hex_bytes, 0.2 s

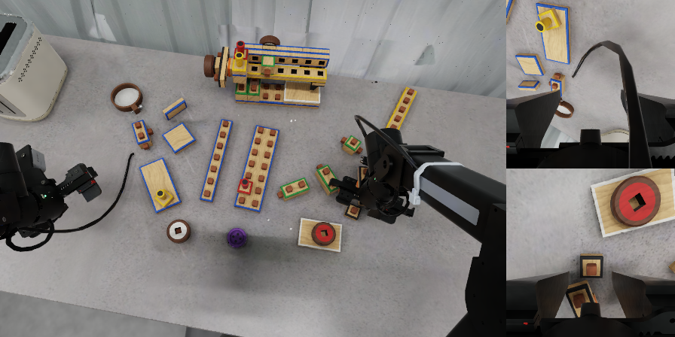R 238 704 185, -1 100 -2, -91 0 41, 49. L -319 577 173, 5 91 40, -84 25 -48, 70. Camera 757, 0 93 37, 100 0 0

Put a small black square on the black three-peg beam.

7FE7FA80B8078117F97628008008008008008003EA
